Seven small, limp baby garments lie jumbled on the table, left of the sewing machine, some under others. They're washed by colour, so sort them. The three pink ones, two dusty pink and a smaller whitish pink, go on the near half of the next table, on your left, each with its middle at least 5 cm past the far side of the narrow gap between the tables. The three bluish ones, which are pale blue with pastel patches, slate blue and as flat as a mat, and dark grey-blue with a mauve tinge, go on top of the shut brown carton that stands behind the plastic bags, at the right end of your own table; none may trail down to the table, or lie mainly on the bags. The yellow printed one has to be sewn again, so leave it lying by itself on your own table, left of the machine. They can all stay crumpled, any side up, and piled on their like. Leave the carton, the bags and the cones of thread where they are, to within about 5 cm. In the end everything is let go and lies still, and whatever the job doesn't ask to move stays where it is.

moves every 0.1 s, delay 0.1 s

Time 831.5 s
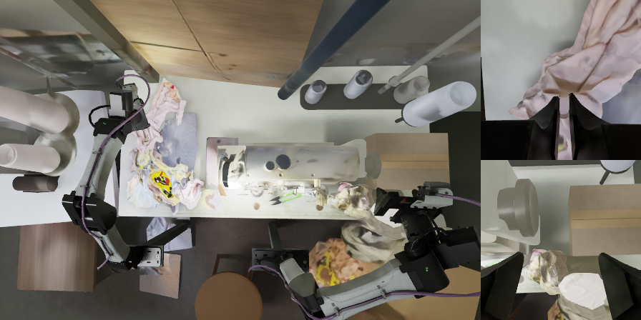C584 R591691244504557582600500496087 L391754305491589544599502517009

L502492502
L502497502
L501500502
L501503501
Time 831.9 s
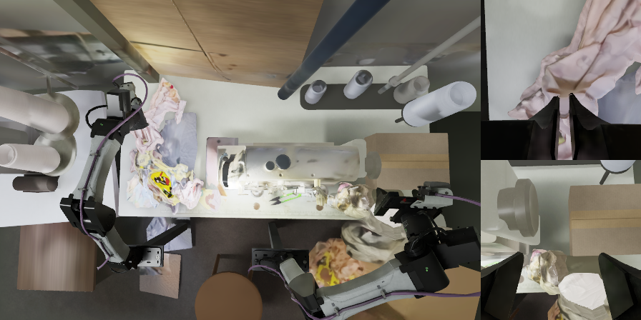C584 R591691244504557582600500496087 L391751306491588546599501517009

L502503501
L502503501
L501502501
L501502501
L501502501
L501502501
L500502501
L500502501
L499486500502501500492
L499469498
L498446495504502501492
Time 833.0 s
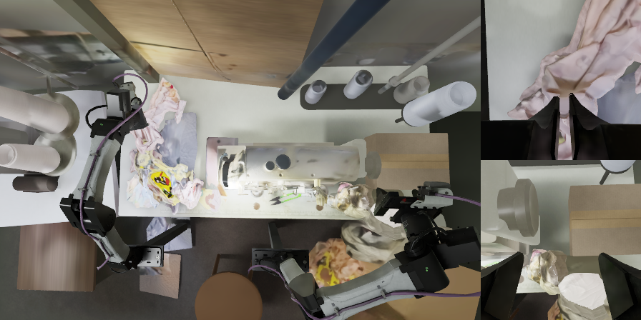C584 R591691244504557582600500496087 L391751306491588546599502516009

L497425492506503501492
L492416481507503501492
L486417471507504501492
L481429459505504501492
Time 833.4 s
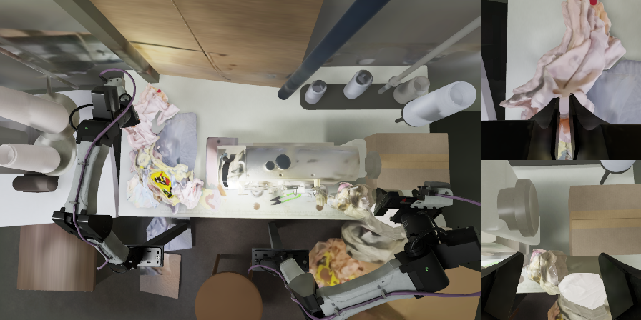C584 R591691244504557582600500496087 L391730306492583555599501514009

L475439454504504501492
L473454453503504501492
L476466455501504501492
L486485469498503501492
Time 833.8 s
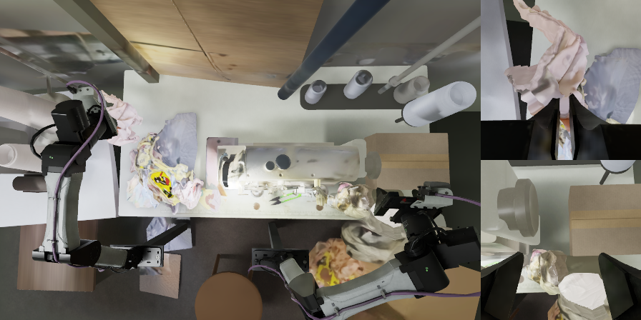C584 R591691244504557582600500496087 L384706294493576565599501511009

L494499483496503500492
L498510491494502500492
L499514493493501500492
L498513494494500500492
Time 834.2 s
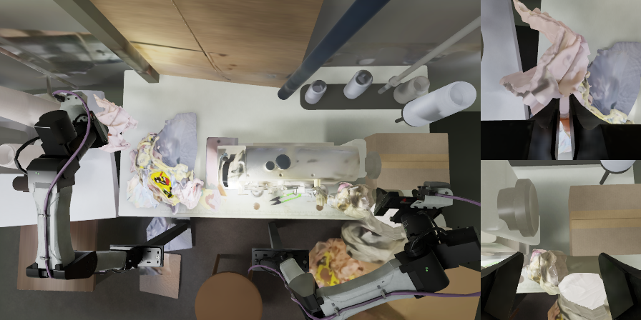C584 R591691244504557582600500496087 L382701289494574567600501508009

L498513495494500500492
L498512496495500500492
L498510498496500500492
L499508500
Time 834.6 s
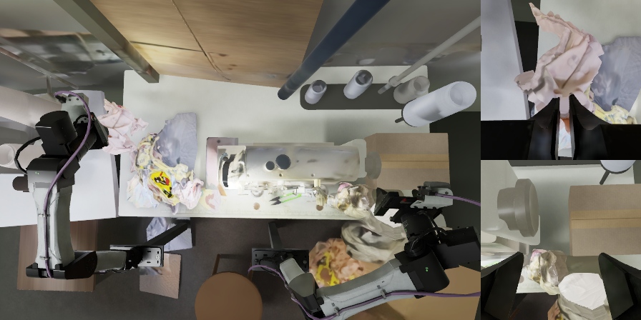C584 R591691244504557582600500496087 L382702288494576565600502508009

L500506501
L500505502
L500503502
hold
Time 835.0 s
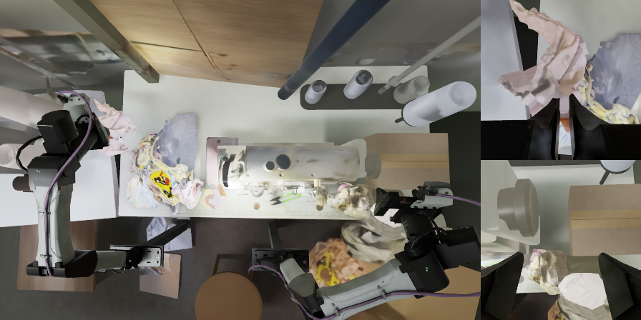C584 R591691244504557582600500496087 L382704288494577563600502508009

hold
hold
hold
hold
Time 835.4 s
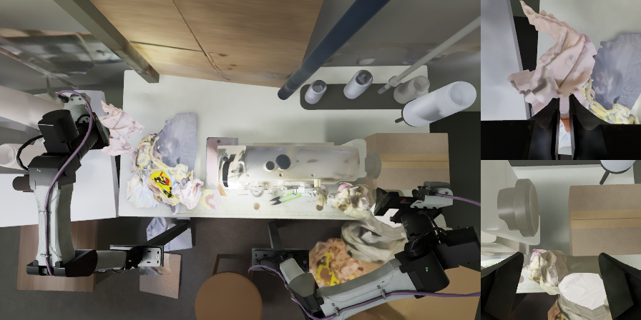C584 R591691244504557582600500496087 L382704288494578563600502508009

hold
hold
hold
hold
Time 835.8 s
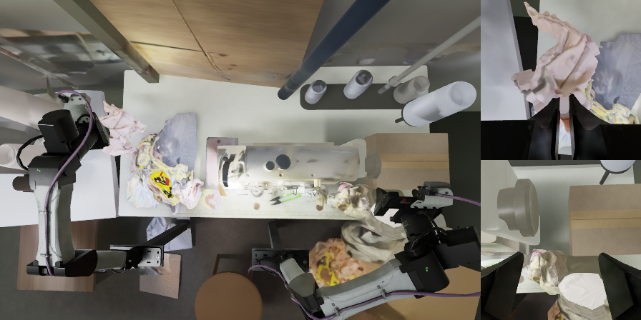C584 R591691244504557582600500496087 L382704288494578563600502508009

hold
hold
hold
hold
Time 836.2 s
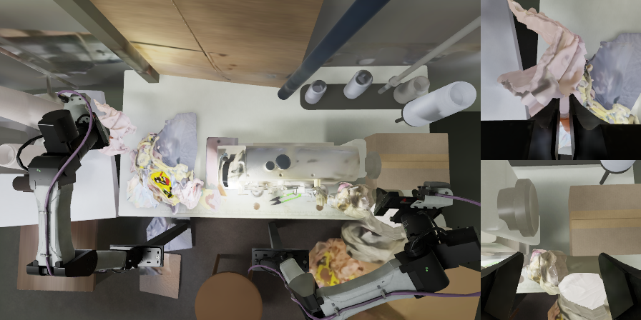C584 R591691244504557582600500496087 L382704288494578563600502508009

hold
hold
hold
hold
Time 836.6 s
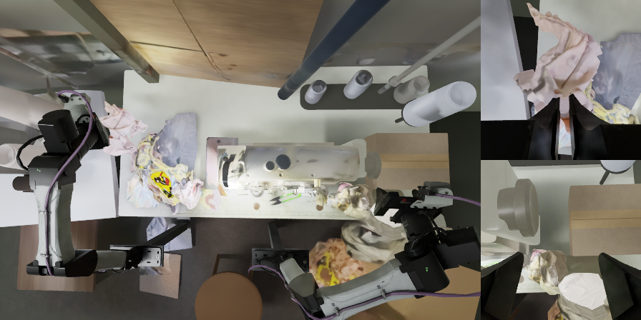C584 R591691244504557582600500496087 L382704288494578563600502508009

hold
hold
hold
hold
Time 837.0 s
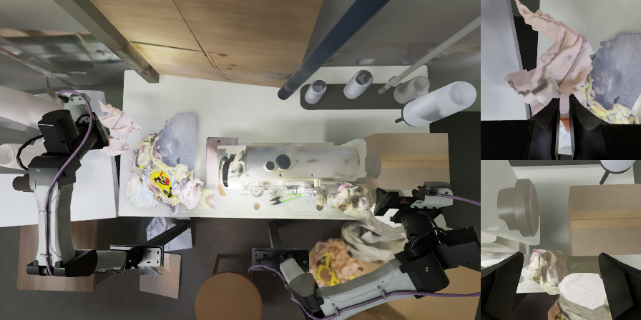C584 R591691244504557582600500496087 L382704288494578563600502508009

hold
hold
hold
hold
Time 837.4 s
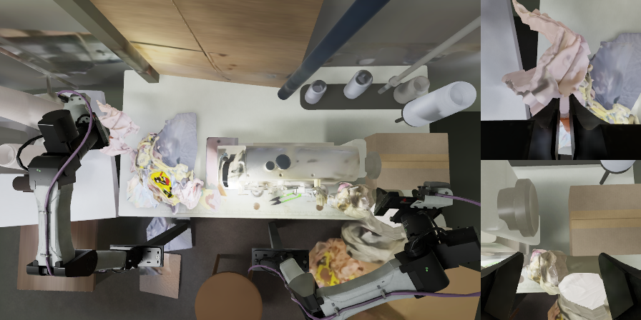C584 R591691244504557582600500496087 L382704288494578563600502508009

hold
hold
hold
hold
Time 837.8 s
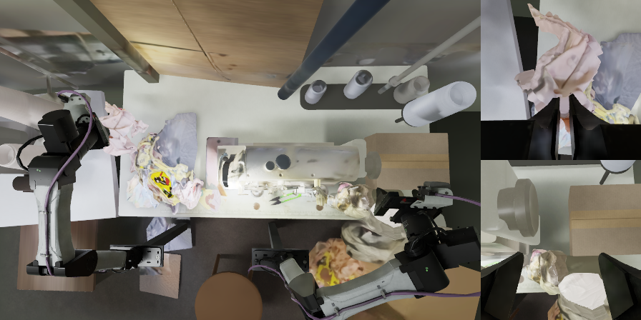C584 R591691244504557582600500496087 L382704288494578563600502508009

hold
hold
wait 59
R497487498499505500500 L496500485501501500492
R493473496497511501500 L493501471503503499492
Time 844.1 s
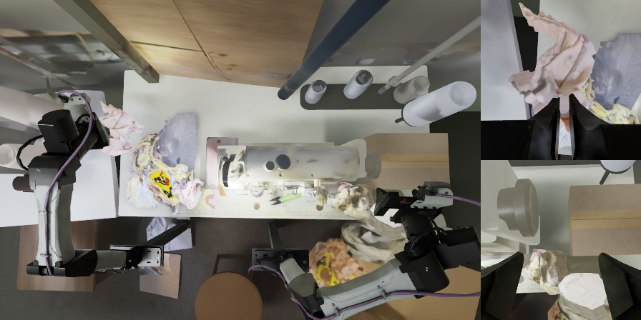C584 R591691244504557582600500495087 L382704288494578563600502508009

R494473495497510501500 L493500470502503499492
R488466494497512501500 L492490464505505499492
R484467491496514503500 L493485465508506499492
R480463490494517503500 L492493454507507499492
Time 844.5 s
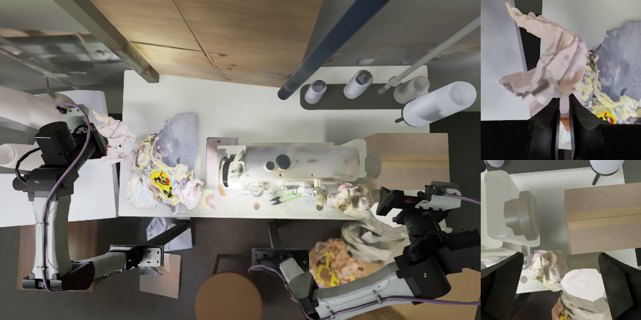C584 R590683244511558581599500487087 L379706280495577563600502506009

R483469491495514502500 L495494464505506499492
R476477491495511503500 L496494465506507499492
R469486491494509505500 L496497465506508499492
R461483492495507505500 L493502455504508499492
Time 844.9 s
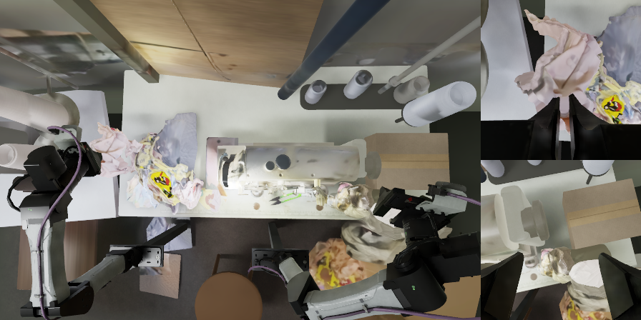C584 R585672243519560578597499477087 L376705268497574567600502502009

R467482492496506502500 L495498464504507499492
R463485491498503501500 L494497466505507499492
R459489492498500500500 L492503464504508499492
R452491494498497500500 L489508457503508499492
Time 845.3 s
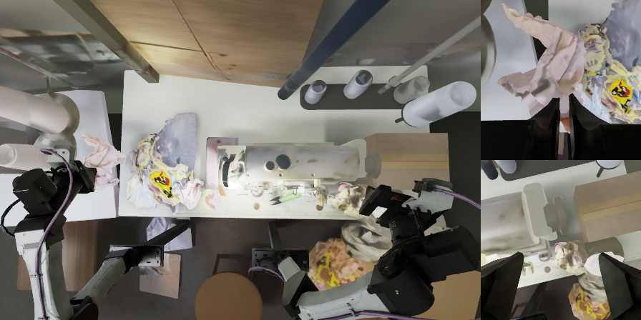C584 R574668243518563576597501476087 L372704257499571570600502499009

R461495494 L494504465503507499492
R463499495498498501500 L493505467503508498492
R463501496497498501500 L489510466501508498492
R457501498498496501500 L483516461499507497492
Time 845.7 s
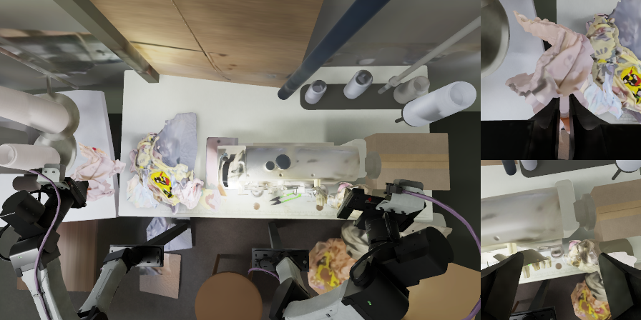C584 R562665243514562577598500482087 L367704249500567574600503497009

R466499497499497500500 L492514466499508497492
R467498495499498499500 L494514470499510497492
R466498497499497499500 L492517472499510496492
R460499499498496499500 L484519470499508496492
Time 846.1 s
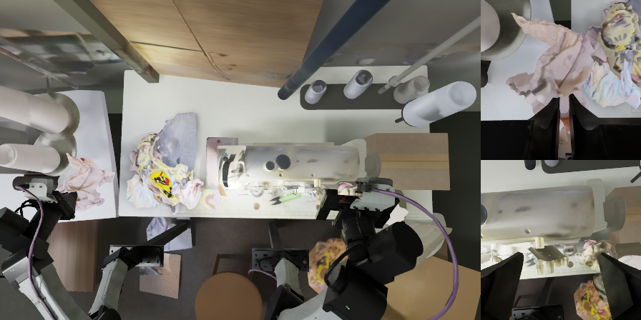C584 R548665243506563578600501492087 L355706239498566575600504498009

R470499497499498499500 L493518475499509495492
R471499495499499499500 L494521481499510494492
R469500495499499499500 L492524484499510493492
R461499497499496499500 L485527484500508493492
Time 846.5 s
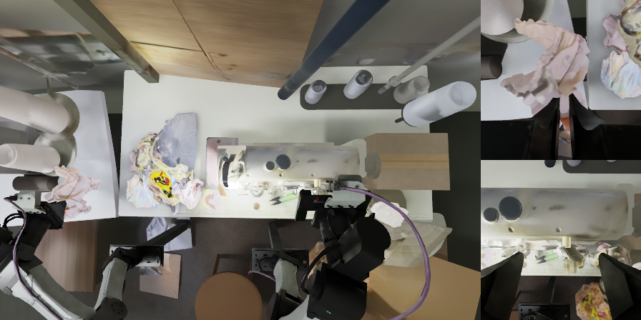C584 R535664244499563577600501501087 L345709233498565576600506498009

R471498497 L494523487500508493492
R474498496500499499500 L496524493500508493492
R472499495500498499500 L495526497500508493492
R464498494500495499500 L489531498500506493492
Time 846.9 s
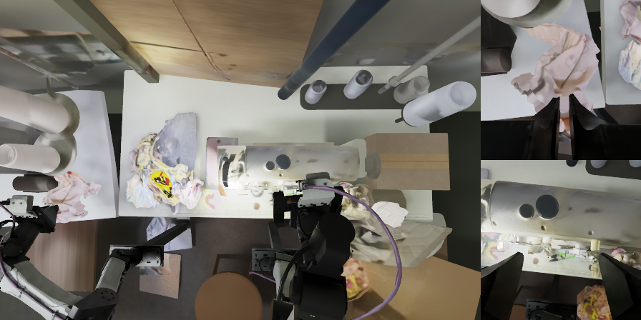C584 R521664244490564576599501511087 L335715229500566575600506495009

R474497494 L493526499500505494492
R475498493501498499500 L497529504501504496492
R473497492501497499500 L500532509501504497492
R465497491502494499500 L500541511499503496492
